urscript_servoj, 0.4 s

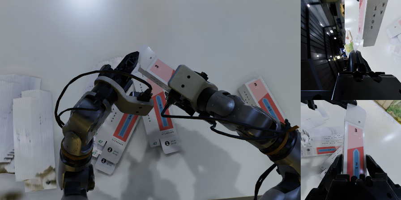R joints -69 -58 33 -18 79 68 0, 333 -49 150, 53 51 -68, 79 -59 17, 51. L joints -48 18 -2 -17 58 -13 -74, 380 38 201, 80 -51 -32, -17 31 -94, 2. Camera 102 13 916, 25 -1 -97, -3 -100 0
servoj([-1.2034, -1.0054, 0.5760, -0.3155, 1.3760, 1.1876, -0.0004]) # right
rq_move(95) # right
servoj([-0.8398, 0.3128, -0.0279, -0.3007, 1.0191, -0.2315, -1.2907]) # left
rq_move(249) # left

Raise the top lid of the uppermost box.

servoj([-1.2042, -1.0039, 0.5800, -0.3185, 1.3670, 1.1868, -0.0095]) # right
rq_move(132) # right
servoj([-0.8439, 0.3171, -0.0330, -0.2907, 1.0202, -0.2261, -1.3165]) # left
rq_move(255) # left
